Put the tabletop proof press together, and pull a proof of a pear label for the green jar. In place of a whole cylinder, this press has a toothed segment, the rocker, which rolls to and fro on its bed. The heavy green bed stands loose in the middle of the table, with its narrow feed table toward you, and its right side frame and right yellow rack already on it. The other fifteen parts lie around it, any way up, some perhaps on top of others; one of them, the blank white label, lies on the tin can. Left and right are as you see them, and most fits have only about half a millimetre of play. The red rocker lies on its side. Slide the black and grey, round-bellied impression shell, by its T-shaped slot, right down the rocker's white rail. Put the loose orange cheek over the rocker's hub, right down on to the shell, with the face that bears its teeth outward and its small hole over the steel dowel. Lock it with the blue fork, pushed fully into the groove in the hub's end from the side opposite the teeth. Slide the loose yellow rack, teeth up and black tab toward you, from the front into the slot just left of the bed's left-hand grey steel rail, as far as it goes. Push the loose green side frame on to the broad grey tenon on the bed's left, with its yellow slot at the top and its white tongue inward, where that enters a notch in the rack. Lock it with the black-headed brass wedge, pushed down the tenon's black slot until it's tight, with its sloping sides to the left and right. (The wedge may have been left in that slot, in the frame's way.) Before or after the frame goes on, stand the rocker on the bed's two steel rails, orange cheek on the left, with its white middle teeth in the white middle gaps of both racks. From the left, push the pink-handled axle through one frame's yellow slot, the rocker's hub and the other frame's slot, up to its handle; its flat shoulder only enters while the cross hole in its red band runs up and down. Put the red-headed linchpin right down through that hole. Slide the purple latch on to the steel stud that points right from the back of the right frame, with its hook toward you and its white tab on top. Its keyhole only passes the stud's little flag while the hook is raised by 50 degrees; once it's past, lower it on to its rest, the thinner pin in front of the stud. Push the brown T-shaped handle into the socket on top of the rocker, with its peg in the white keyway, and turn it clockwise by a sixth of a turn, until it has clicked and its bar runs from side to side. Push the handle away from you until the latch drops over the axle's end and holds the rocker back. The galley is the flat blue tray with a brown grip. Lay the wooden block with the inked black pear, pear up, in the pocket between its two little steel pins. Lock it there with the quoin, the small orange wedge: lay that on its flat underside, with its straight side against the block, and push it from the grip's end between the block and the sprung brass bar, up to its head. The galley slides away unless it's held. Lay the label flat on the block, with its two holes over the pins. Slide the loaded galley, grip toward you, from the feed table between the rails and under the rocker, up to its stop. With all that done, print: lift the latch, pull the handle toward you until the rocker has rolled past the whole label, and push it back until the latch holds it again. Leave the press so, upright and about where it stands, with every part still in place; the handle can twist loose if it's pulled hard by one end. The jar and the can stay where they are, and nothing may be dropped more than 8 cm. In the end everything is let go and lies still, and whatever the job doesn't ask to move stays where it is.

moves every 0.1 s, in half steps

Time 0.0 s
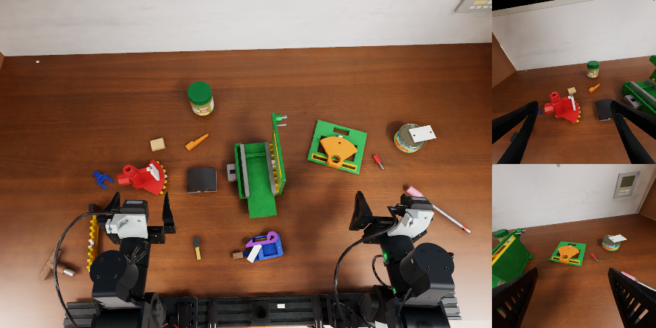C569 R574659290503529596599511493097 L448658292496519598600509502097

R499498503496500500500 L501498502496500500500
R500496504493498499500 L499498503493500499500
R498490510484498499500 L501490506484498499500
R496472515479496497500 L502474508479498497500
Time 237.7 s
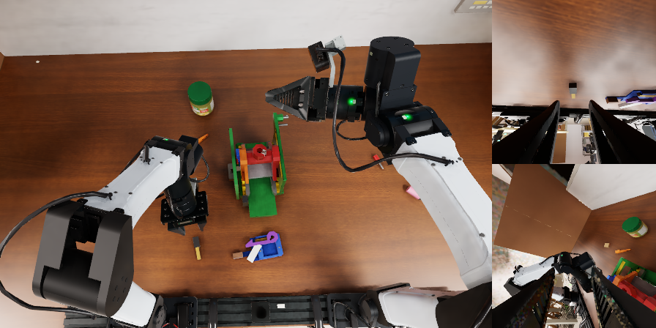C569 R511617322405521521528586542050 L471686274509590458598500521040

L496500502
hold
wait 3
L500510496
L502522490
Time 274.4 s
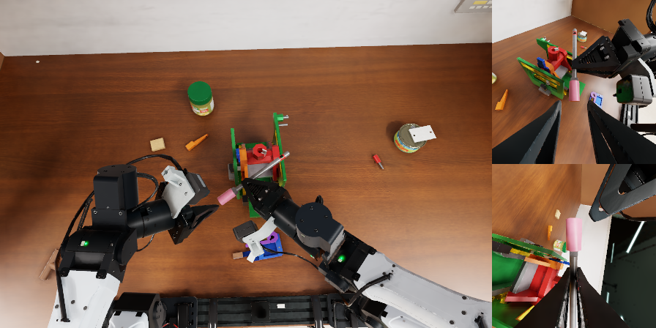C569 R500650296429522567474404505010 L486650283576553537553482417035

R500494500
R500496500
hold
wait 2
L512508506
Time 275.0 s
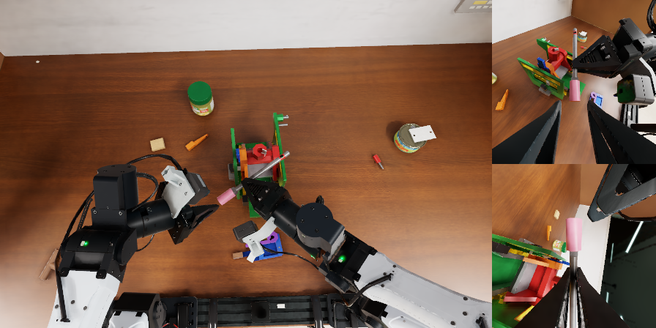C569 R499650296429522567475403504010 L486650283576553537552483416035

L523514511
L519520507
L514534502489496501500
L512538503487496502500
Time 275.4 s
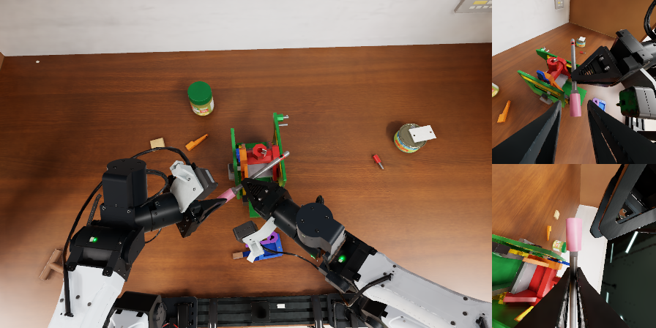C569 R499650296429522567475403504010 L490648286578550538550487414035

L511544499486496502500
L507548497484496503500
L505546496486496502500
L506546495487496502500
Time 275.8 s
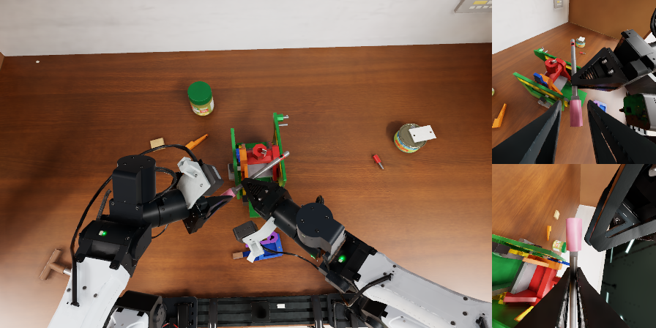C569 R499650296429522567475403504010 L493650288578550537550486414035

L506546495488496503500
L506546493486494504500
L501544493486494504500
L496542491486494504500
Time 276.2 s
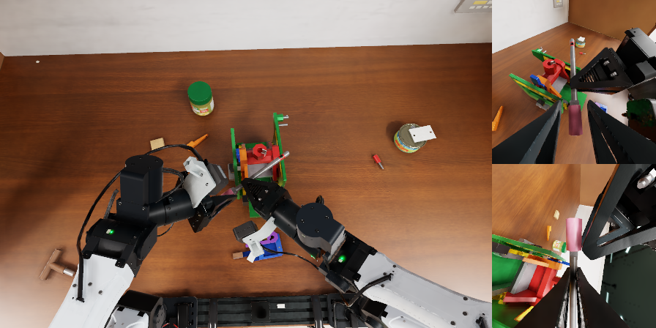C569 R499650296429522567475403504010 L495651288578550537550485415035

L493540490488496503500
L493538490488496503500
L493536490488496503500
L493536490490496502500
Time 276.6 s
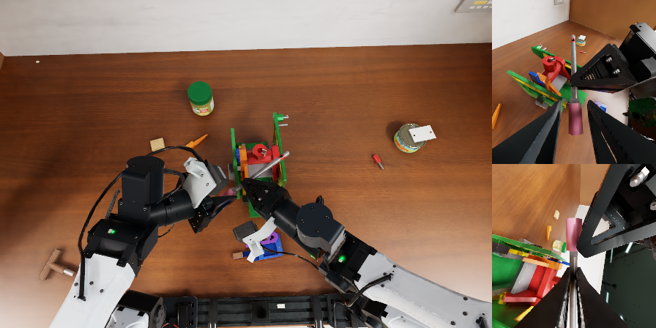C569 R499650296429522567475403504010 L494653288578551537551483415035

L494528492493498503500
L496516495
L497506499
L499504498
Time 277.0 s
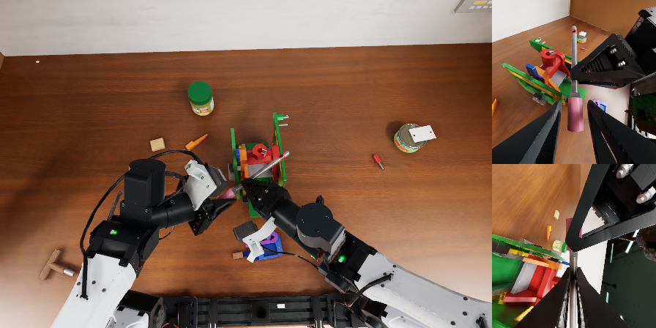C569 R499650296429522567475403504010 L494655287577552536551482416035

L499504498
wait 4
L499500498500500500464
L499500498500500500465
L500500500500500500483
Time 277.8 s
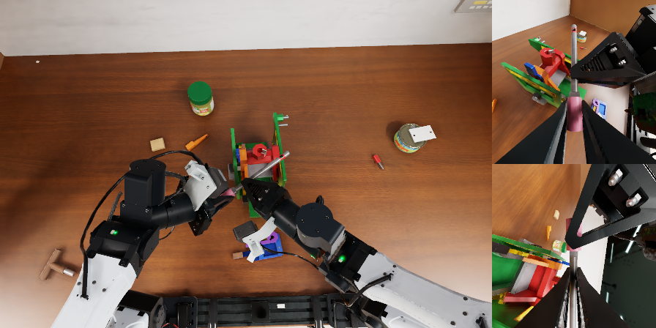C569 R499650296429522567475403504010 L494655287577553536551482416018

L500500500500500500483
L500500500500500500483
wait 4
R500500500500500500522
R500500500500500500522
R500500500500500500516
L503494501
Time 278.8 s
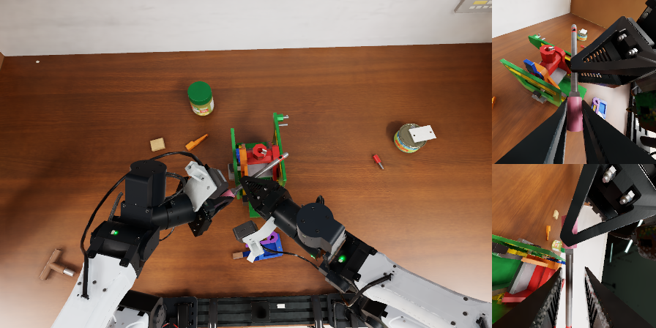C569 R499649296429521567475403504030 L494656287576554536552481417018

L503492501
L501494502
R504500498 L503494501
R505496496498500496500 L503494501
R512492488497500495500 L503494501
R518490483495500494500 L503494501
R524482480495502494500 L503494501
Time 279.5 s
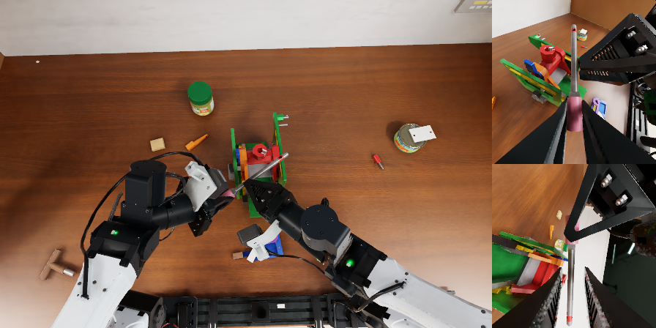C569 R502649294430526566471404507031 L494656287576554536552481417018

R525482477495502494500 L501494502
R516484483 L501494502
R513488485498500496500 L503494501
R513494485496500495500 L501496502
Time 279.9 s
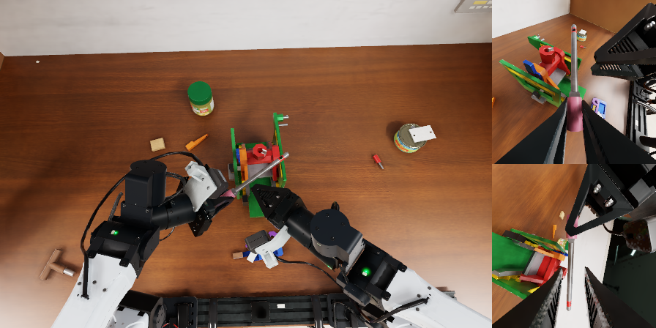C569 R506647290430529566469405509031 L494656287577553535551481416018

R511494486 L501496502
R509490487498500496500
R506494490
R506496490496502497500
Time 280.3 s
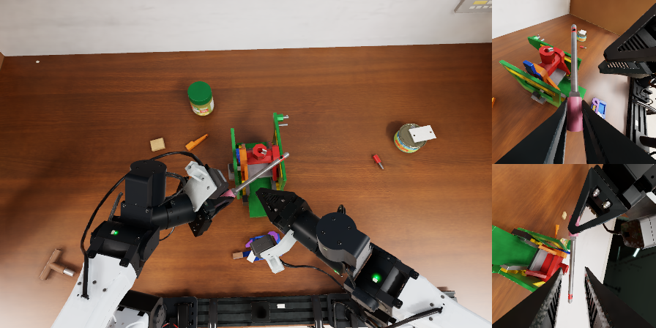C569 R508646288431531565467406510031 L494656287577553535551481416018

R508496489496502497500
R507496492
R505494497
hold
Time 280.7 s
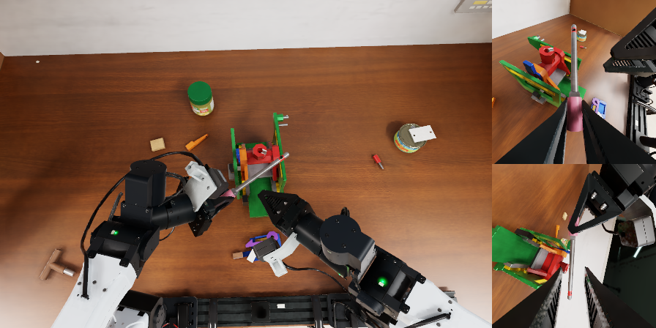C569 R509645287430531564467406510031 L494656287577553535551481416018

hold
hold
hold
hold
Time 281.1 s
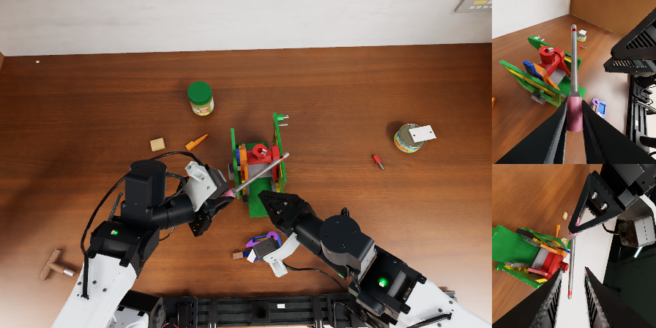C569 R509645287431532565466406510031 L494656287577553535551481416018

hold
hold
hold
hold
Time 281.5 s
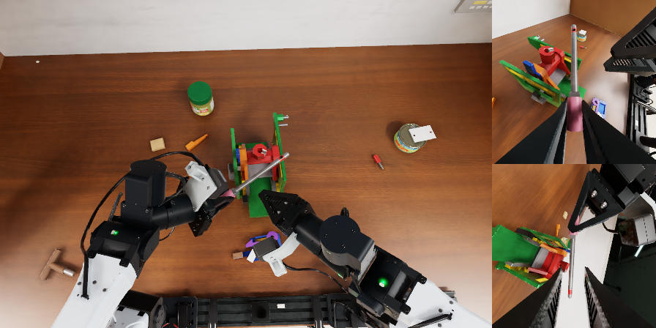C569 R509645287431532565467406511031 L494656287577553535551481416018

hold
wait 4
R498504501499502503500 L491496504501502502490
R498506501496504506500 L484490508
R499510503493510514500 L467482515503510505490
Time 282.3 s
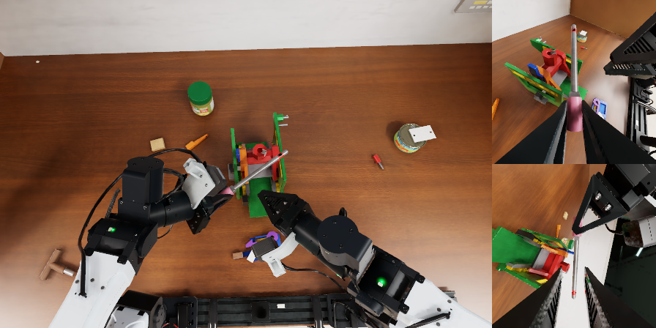C569 R508645287431531566468406512031 L492654288577554535552481416018

R500516504490516520500 L454476520504516509490
R504534503484520523500 L443470529511522510490
R508554503479524525500 L441468534519528511490
R511550504481522520500 L456474528521528508490
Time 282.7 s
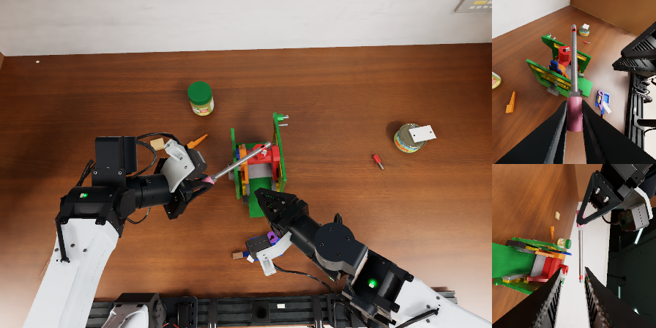C569 R507645288433524570484403518031 L482650293575559530548483414018

R513548505480522518500 L455484530524528509490
R513544505482522522500 L447490532523528511490
R513544505483522521500 L444496535521524512490
R515548504483522519500 L443500538522526514490
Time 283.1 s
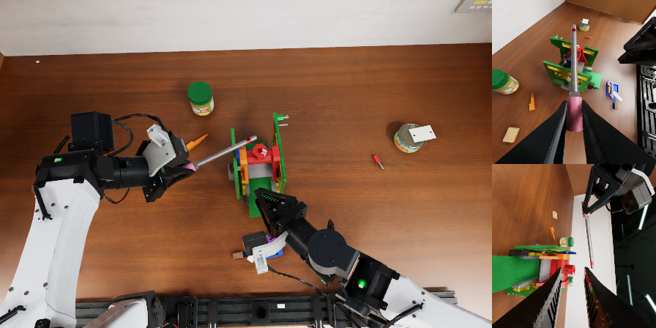C569 R506648289436521574498403526031 L472649300574562527540492409018

R515546504483522519500 L439502540520526515490
R515544504482522522500 L433506545520524515490
R515546504482522522500 L428510545521524517490
R517544503482522522500 L428512540519524517490
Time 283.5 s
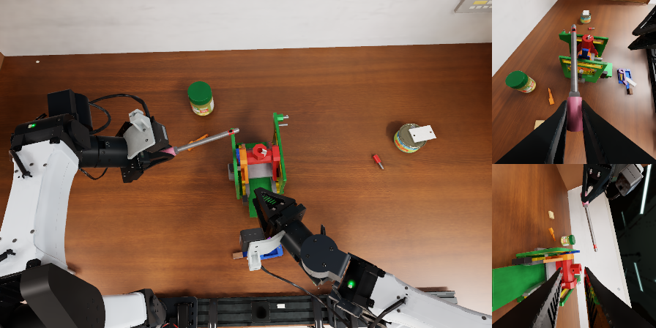C569 R506651290441518578514406532031 L461649309571566525531503405018

R517546503481522520500 L429512542517524518490
R518538500486518513500 L452512525513518514490
R519540502484520518500 L452524520510518513490
R517542503483524526500 L444534518505520511490
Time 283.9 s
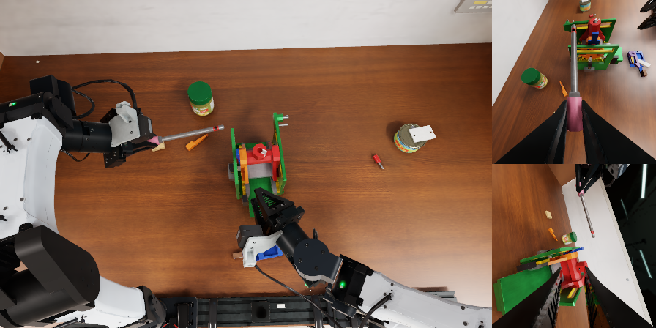C569 R506654291445517582527411536031 L451650316568570524521513403018

R519542502484520518500 L453532513502516508490
R521544501483522521500 L472552491495516503490
R521538503484526527500 L489564472488516499490
R521540501484520518500 L494552474488512497490
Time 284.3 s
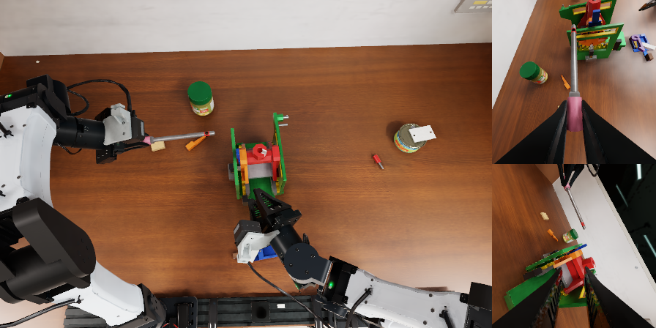C569 R505657291451516586542418539031 L445656318566572520513515402018

R523538502485520516500 L507558463481508493490
R521528501489516514500 L522558457480506490490
R518528500491514513500 L527560454477506489490
R518522500493514512500 L527556459480504490490
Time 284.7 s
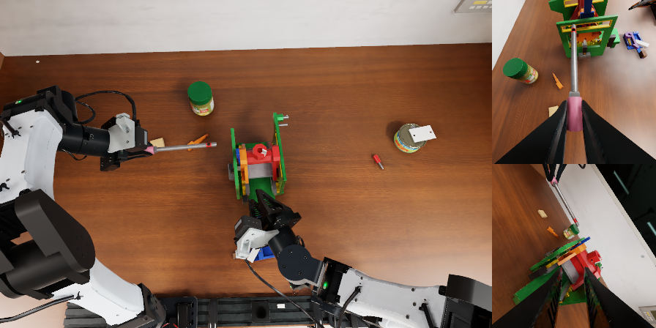C569 R506660292456517588551424540031 L446662314568572515511510401018

R517520499494512510500 L528548465482504491490
R517516499494508507500 L531540468482502491490
R515512499496506506500 L533534471485502492490
R513512498497506504500 L531530472485502492490
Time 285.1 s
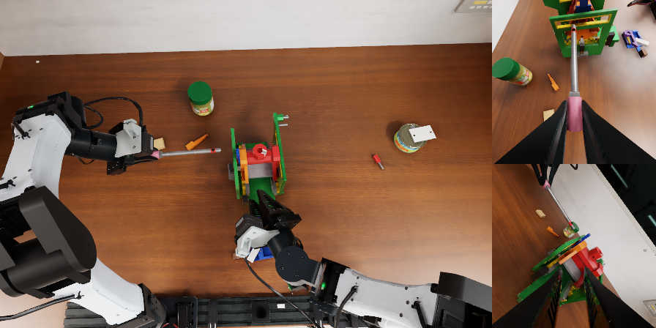C569 R507662292458517589556428540031 L449665313569572512509509401018

R513514498496506502500 L530526470482500491490
R513512498 L529522473485498492490
R511510499 L532522474485498492490
R510510498 L527518474485498492490
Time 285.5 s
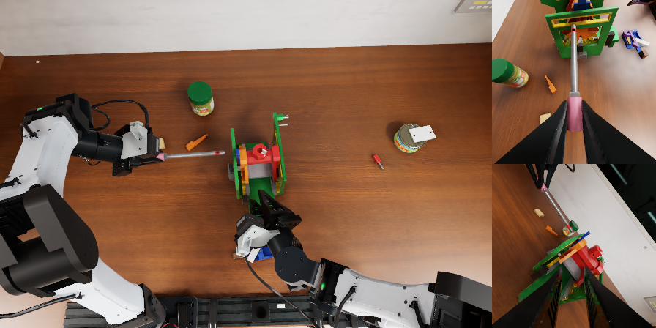C569 R507662292460517590558429540031 L451667313569572511508507401018

R510510498 L521512475487498491490
R508510498 L517510474488498493490
R507508497 L517510474488498493490
R504506498 L517510474488498493490
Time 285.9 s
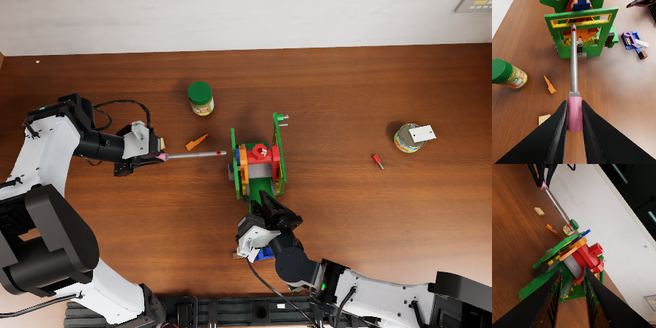C569 R508663292460518590558429540031 L451668312569571510509506401018

R502504499 L517510474488498493490
L514504482493498494490
L509498491
L505496496
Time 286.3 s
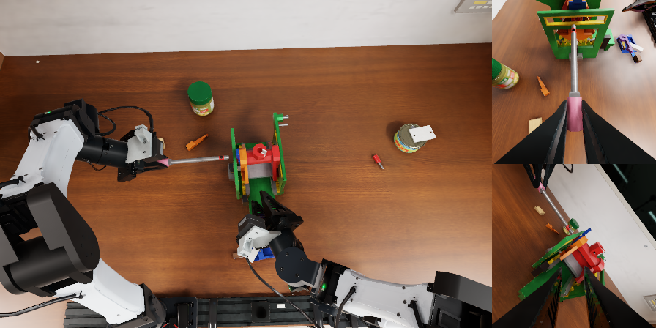C569 R508663292460518590557428540031 L453669310571570508510501400018

L502494499
L502494499
L500494500
hold
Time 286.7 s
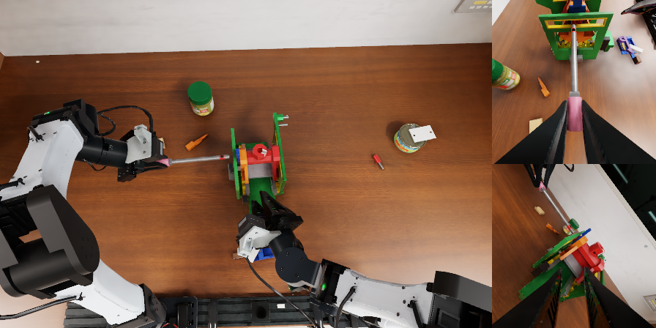C569 R508663292460518590557428540031 L453669310571570508510502401018

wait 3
L501502497497500499490
L504502494
L505502491495502498490
L506502490495502498490
L506500493
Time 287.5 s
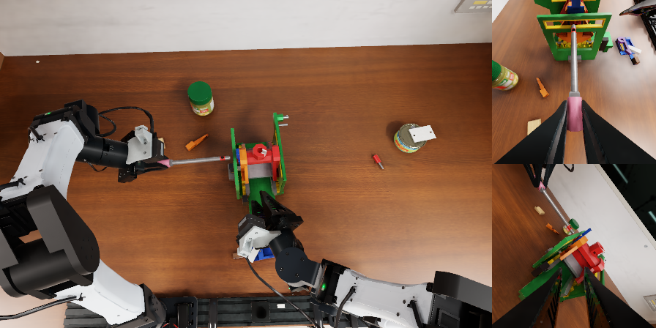C569 R508663292460518590557428540031 L454669309571570507510501400018

L504500494
L502500495
L502500495
L502500495
L502500495
hold
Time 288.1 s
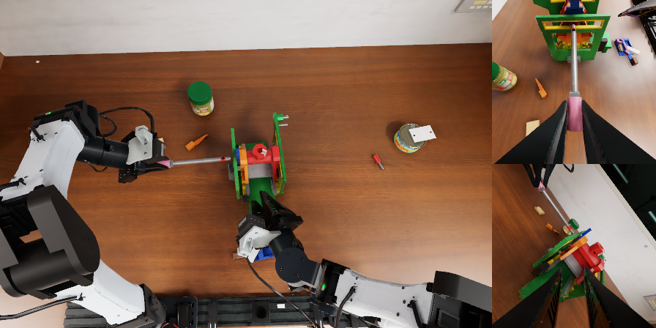C569 R508663292460518590557428540031 L454669308572570507509500400018

hold
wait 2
L504500500
L506500499497500499490
L509500500
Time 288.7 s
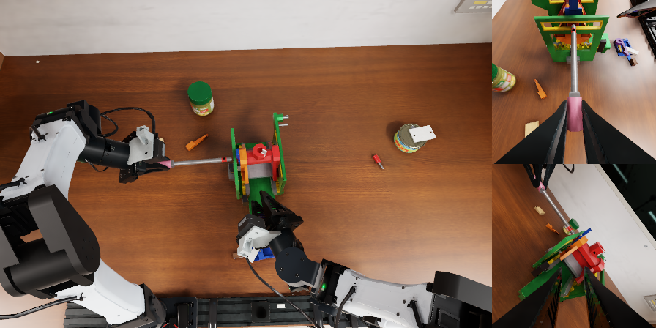C569 R508663292460518590557428540031 L455668308572569506509499400018

L510500502
L512500501
L512502501497498499490
L512500503
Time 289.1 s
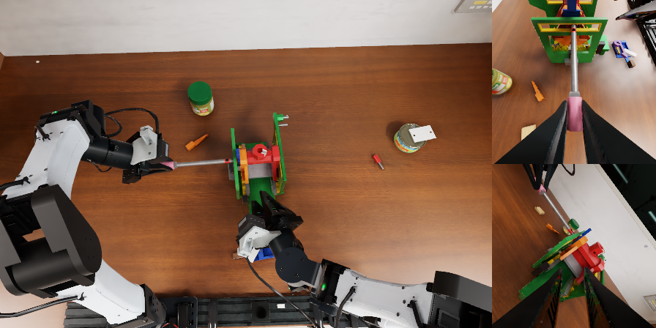C569 R508663292460518590557428540031 L457669308572569504508497400018

L512498506
L512498506
L510498506
L509496505
